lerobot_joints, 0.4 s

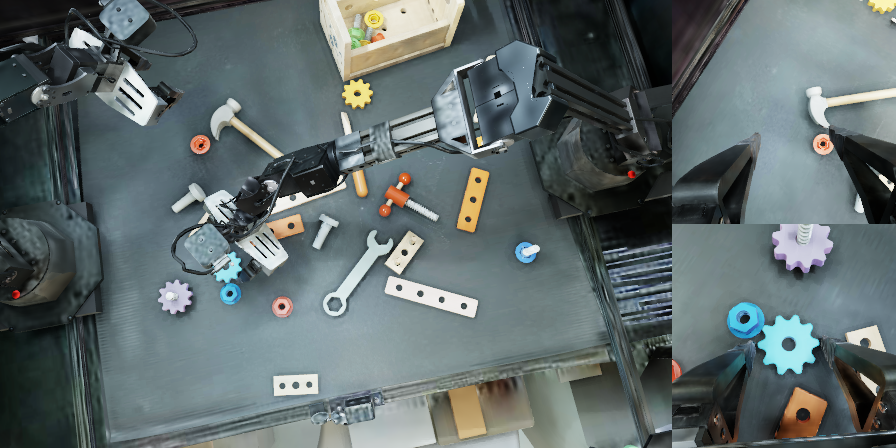R joints -3 46 -17 45 33 -67, -56 168 14, -36 56 -75, 84 54 -1, 58. L joints 36 -20 43 3 31 -2, 211 193 156, 35 -45 -82, -81 -58 -3, 59. Camera -191 1 862, 19 -3 -98, -20 -98 -1
{"right_j1.pos": -2.9, "right_j2.pos": 45.8, "right_j3.pos": -16.8, "right_j4.pos": 44.9, "right_j5.pos": 32.6, "right_j6.pos": -66.8, "right_grip.pos": 98, "left_j1.pos": 36.4, "left_j2.pos": -19.7, "left_j3.pos": 43.5, "left_j4.pos": 3.0, "left_j5.pos": 31.2, "left_j6.pos": -1.5, "left_grip.pos": 100}

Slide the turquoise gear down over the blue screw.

{"right_j1.pos": -2.9, "right_j2.pos": 45.8, "right_j3.pos": -16.8, "right_j4.pos": 45.3, "right_j5.pos": 32.5, "right_j6.pos": -67.3, "right_grip.pos": 72, "left_j1.pos": 36.4, "left_j2.pos": -19.7, "left_j3.pos": 43.5, "left_j4.pos": 3.0, "left_j5.pos": 31.2, "left_j6.pos": -1.5, "left_grip.pos": 100}
